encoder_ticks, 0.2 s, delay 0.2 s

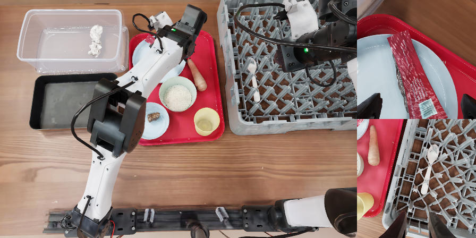R joints 4 94 106 -78 -6 -12, 364 -215 284, 39 11 -91, 28 -96 0, 19. L joints -30 140 118 -42 -32 -57, 541 58 82, 58 27 -77, 55 -82 13, 72. Camera 63 31 783, 30 -1 -95, -2 -100 0
2094,3119,3256,1159,1983,1911,19,1707,3641,3395,1568,1683,1402,72

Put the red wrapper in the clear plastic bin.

2094,3119,3256,1159,1983,1911,20,1722,3718,3385,1648,1665,1311,71
